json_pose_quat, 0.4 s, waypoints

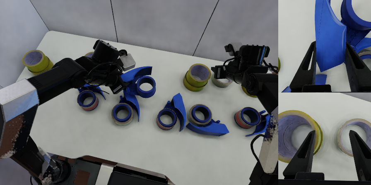R 521 -226 117, 66 22 -72, 31 -95 -1, 52. L 371 135 137, 47 -35 -81, -74 -66 -14, 39. Camera 77 8 690, 41 10 -91, 23 -97 0
{"right": {"position": [0.521, -0.226, 0.117], "rotation": [0.063, -0.916, -0.144, -0.368], "gripper": 0.052}, "left": {"position": [0.371, 0.135, 0.137], "rotation": [0.062, 0.859, -0.408, 0.304], "gripper": 0.039}}

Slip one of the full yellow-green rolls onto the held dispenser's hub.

{"right": {"position": [0.516, -0.204, 0.119], "rotation": [0.052, -0.923, -0.125, -0.361], "gripper": 0.029}, "left": {"gripper": 0.001}}
